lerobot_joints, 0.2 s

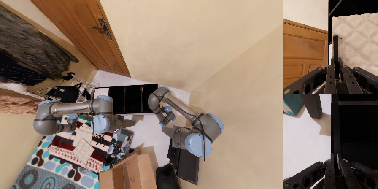R joints -40 -204 -105 58 113 -49, 229 -75 342, -10 49 -87, 98 20 0, 11. L joints 16 -175 -72 -69 44 219, 172 881 490, 83 -28 -48, -52 -11 -85, 12. Camera 71 -20 1598, 31 15 -94, 18 -98 -10
{"right_j1.pos": -40.2, "right_j2.pos": -203.8, "right_j3.pos": -104.9, "right_j4.pos": 58.0, "right_j5.pos": 113.3, "right_j6.pos": -48.7, "right_grip.pos": 13, "left_j1.pos": 16.1, "left_j2.pos": -175.2, "left_j3.pos": -72.4, "left_j4.pos": -69.1, "left_j5.pos": 43.8, "left_j6.pos": 219.0, "left_grip.pos": 14}

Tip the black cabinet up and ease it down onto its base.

{"right_j1.pos": -40.2, "right_j2.pos": -203.8, "right_j3.pos": -104.9, "right_j4.pos": 58.0, "right_j5.pos": 113.3, "right_j6.pos": -48.7, "right_grip.pos": 12, "left_j1.pos": 17.0, "left_j2.pos": -175.9, "left_j3.pos": -70.5, "left_j4.pos": -74.3, "left_j5.pos": 43.4, "left_j6.pos": 223.8, "left_grip.pos": 0}
